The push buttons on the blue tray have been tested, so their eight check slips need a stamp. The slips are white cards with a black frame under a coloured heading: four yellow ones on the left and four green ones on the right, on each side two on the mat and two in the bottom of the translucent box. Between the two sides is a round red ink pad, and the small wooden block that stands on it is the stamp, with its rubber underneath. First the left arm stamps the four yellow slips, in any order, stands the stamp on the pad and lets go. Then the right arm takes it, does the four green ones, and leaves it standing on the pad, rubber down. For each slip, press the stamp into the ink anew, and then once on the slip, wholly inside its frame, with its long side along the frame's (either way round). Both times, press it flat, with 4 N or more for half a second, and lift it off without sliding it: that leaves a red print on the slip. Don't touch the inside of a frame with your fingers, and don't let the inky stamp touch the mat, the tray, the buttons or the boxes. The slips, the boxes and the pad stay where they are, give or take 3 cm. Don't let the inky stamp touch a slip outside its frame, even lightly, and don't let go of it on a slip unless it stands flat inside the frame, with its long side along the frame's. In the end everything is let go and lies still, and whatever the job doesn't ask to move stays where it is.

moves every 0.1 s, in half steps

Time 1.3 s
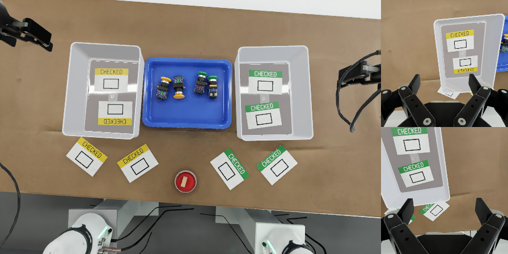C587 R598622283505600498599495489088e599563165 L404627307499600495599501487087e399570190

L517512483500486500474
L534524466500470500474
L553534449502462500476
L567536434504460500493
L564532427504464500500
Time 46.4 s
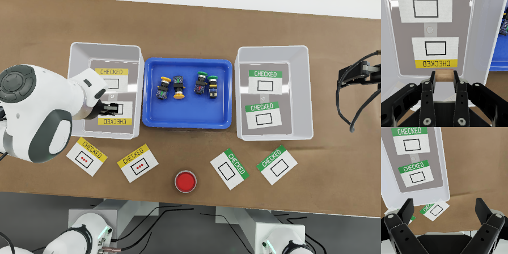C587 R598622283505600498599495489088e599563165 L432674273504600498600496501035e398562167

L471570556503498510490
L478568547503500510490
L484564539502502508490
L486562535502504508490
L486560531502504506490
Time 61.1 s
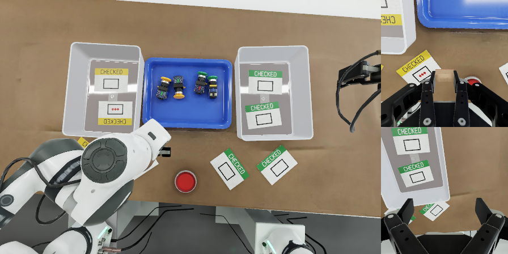C587 R598622283505600498599495489088e599563165 L470668242503600498600497501035e397562155

L440474585502500508490
L450480575502500508490
L448484579503500510490
L444488585503502510490
L439490595503502512490
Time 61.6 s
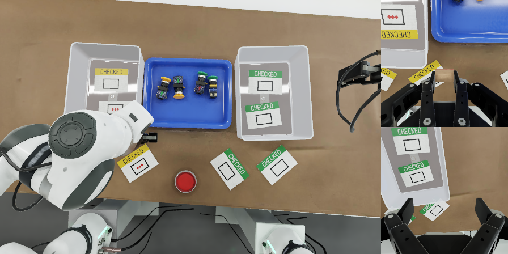C587 R598622283505600498599495489088e599563165 L462664253506600499600494501035e397562156

L446494585501502512490
L444498589501502512490
L443500593501502514490
L435500601501502514490
L444502587501500514490
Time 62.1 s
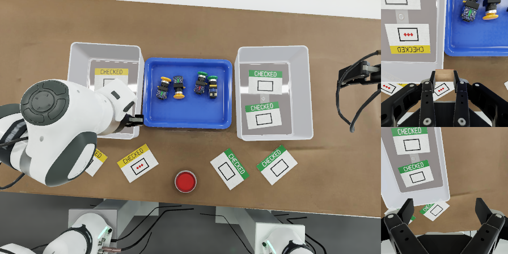C587 R598622283505600498599495489088e599563165 L453662264506600499600494501035e398562161

L440504589501500514490
L439508591501502514490
L431508600501502514490
L440510585501502514490
L438516587501500514490
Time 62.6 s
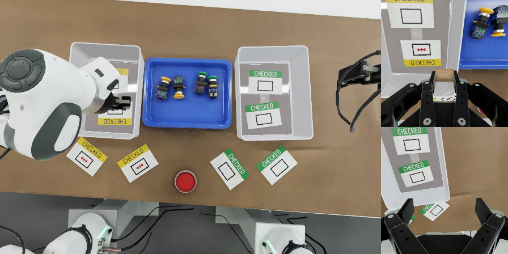C587 R598622283505600498599495489088e599563165 L444662276506600500600494501035e400563168

L437522589499500514490
L431526598499502512490
L440524585499502512490
L442534585499500512490
L446542585499500510490
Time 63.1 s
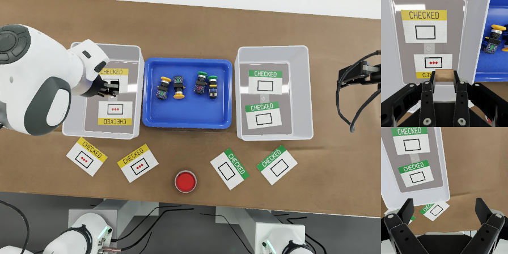C587 R598622283505600498599495489088e599563165 L436664286504600500600496501035e402564175

L443550591499500510490
L452544579500500508490
L458560576500500508490
L464572574
L464584574
